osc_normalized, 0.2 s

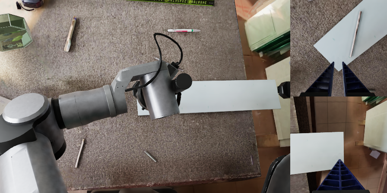R 377 -483 48, 18 -13 -97, 5 -99 14, 0. L 335 22 52, 18 -16 -97, -59 -80 2, 22. Camera 141 185 841, 25 -18 -95, -2 -98 18

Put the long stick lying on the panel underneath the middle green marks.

[0.000, 0.000, 0.000, 0.000, 0.000, 0.000, 1.00, -0.081, -0.097, -0.022, -0.057, -0.095, -0.139, 0.54]
